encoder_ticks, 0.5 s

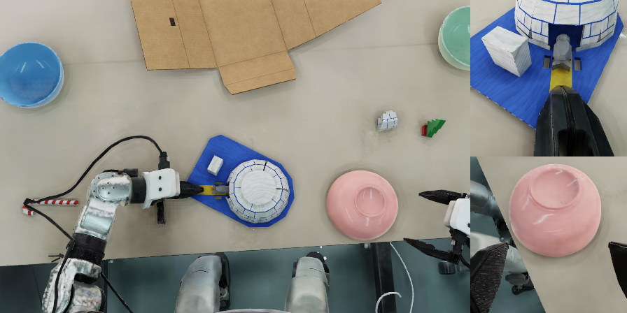R joints 15 -86 8 28 61 -28 81, 183 -307 78, 33 71 -62, 89 -45 -3, 81. L joints -30 47 -28 20 -25 -7 -70, 261 76 12, 3 -90 -43, -100 -4 1, 0. Camera 140 12 826, 22 -1 -98, -5 -100 0
2223,1073,2139,2370,2736,1735,2969,81,1708,2586,1725,2280,1765,1971,1252,0

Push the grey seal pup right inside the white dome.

2223,1073,2139,2370,2736,1735,2969,79,1706,2575,1713,2246,1771,2000,1285,0
